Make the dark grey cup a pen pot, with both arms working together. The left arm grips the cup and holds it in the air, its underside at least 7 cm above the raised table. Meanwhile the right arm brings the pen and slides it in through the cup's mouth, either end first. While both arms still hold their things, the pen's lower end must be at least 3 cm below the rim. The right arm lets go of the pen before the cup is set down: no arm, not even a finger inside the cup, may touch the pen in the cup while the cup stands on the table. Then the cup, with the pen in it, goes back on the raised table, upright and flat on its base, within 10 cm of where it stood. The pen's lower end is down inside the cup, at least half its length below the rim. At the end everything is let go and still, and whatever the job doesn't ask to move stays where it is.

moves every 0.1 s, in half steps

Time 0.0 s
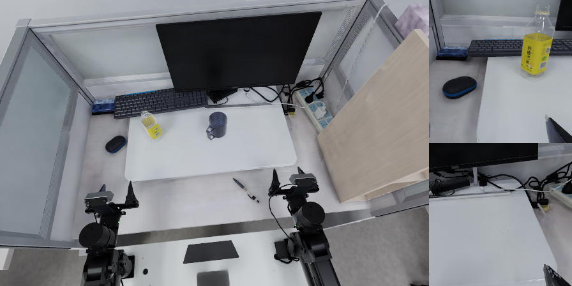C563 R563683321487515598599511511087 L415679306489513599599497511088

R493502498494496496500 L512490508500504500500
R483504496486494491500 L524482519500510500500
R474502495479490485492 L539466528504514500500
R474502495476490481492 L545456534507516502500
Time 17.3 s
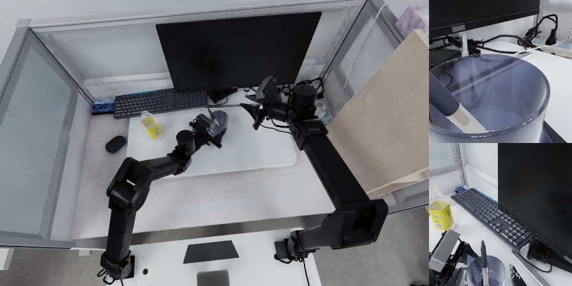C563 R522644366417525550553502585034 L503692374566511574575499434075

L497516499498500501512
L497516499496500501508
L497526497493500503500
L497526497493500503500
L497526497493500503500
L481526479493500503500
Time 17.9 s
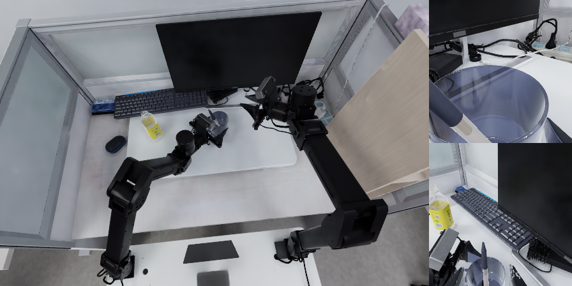C563 R522644366417525551553502585034 L503692374566511574575500434084

L466522462494500502500
L456500453
L453480450
L462484457
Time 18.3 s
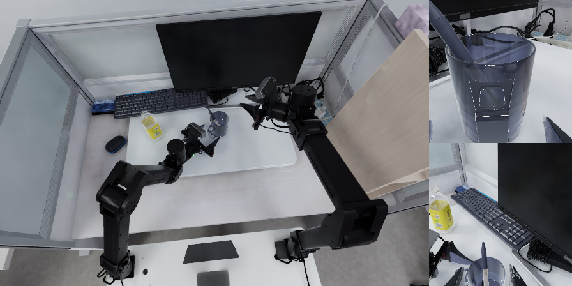C563 R522644366417525551553502585034 L494694365566513574575499434084

L465480460
L467476459
L469472463
L477480473
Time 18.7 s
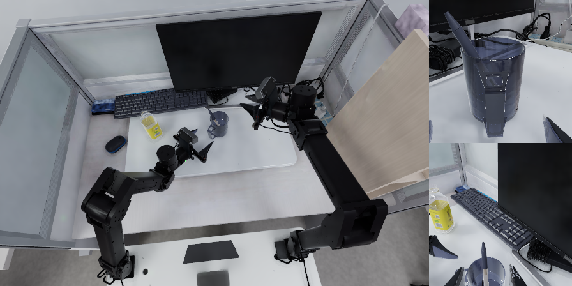C563 R522644366417525551553502585034 L488689358566512574575499434084

L485480482
L491478488
L495480491
L495490493
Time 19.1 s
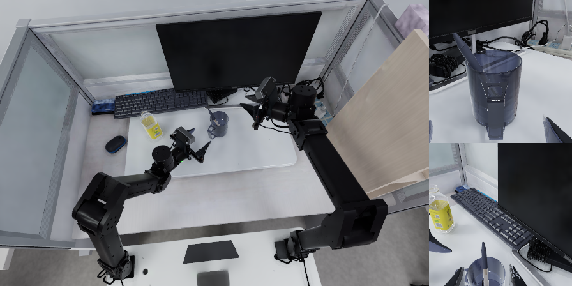C563 R522644366417525550553502585034 L486684356566511575575499434084

L495494493
L495494493
L495492493
L495492493
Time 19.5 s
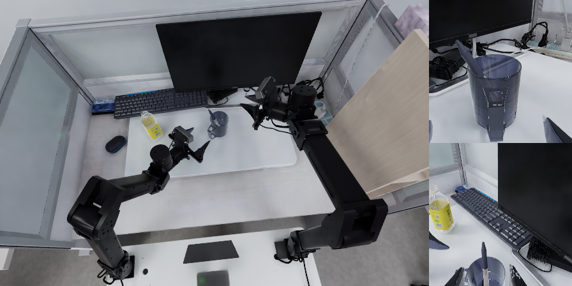C563 R522644366417525550553502585034 L486682355566511575575499434084

L498496494
L499502496
L499506496
L499506496
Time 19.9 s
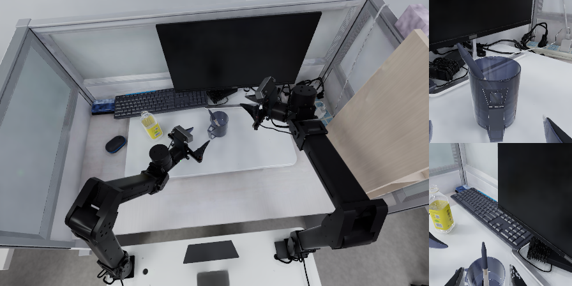C563 R522644366417525550553502585034 L485681355566511575575499434084

L500504496
L499504498
hold
hold
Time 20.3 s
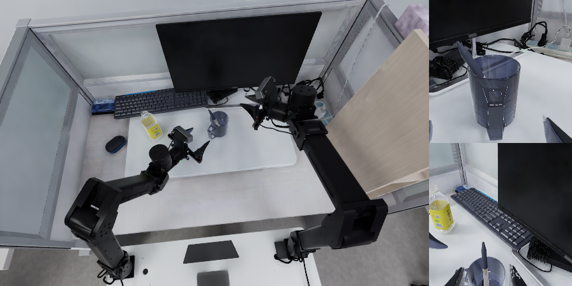C563 R522644366417525550553502585034 L485681355566512574575499434084

hold
hold
hold
hold
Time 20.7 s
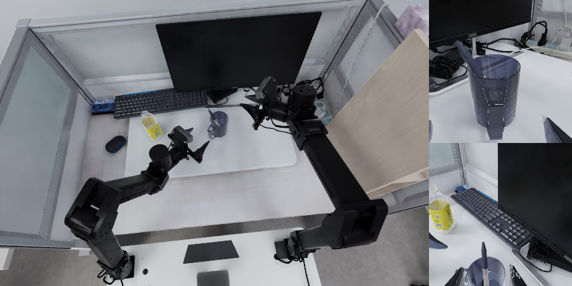C563 R522644366417525550553502585034 L485681355566512574575499434084

hold
hold
hold
hold
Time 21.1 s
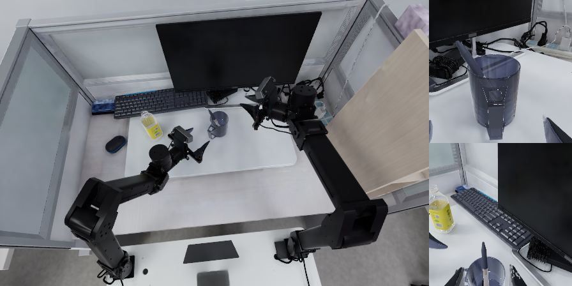C563 R522644366417525550553502585034 L485682355566512574575499434084

hold
hold
hold
hold
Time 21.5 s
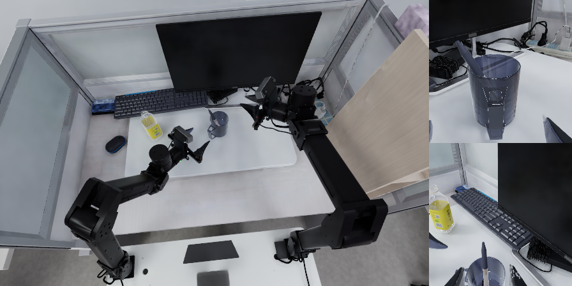C563 R522644366417525550553502585034 L485682355566512574575499434084

done
